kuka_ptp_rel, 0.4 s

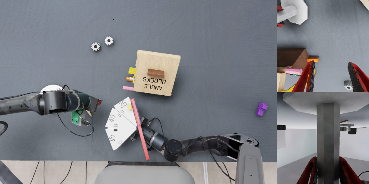R joints -19 151 -50 65 47 56, 266 68 79, 50 80 -33, -85 53 0, 24. L joints -31 128 -45 16 72 117, 349 182 160, 11 -28 -95, 38 90 -22, 44. Camera 279 0 995, 11 1 -99, -2 -100 -1

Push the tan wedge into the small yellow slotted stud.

R: GRIP(0.0)
L: PTP_REL {A1 4.72, A2 0.04, A3 -3.23, A4 2.86, A5 5.39, A6 -23.22}
L: GRIP(44.3)
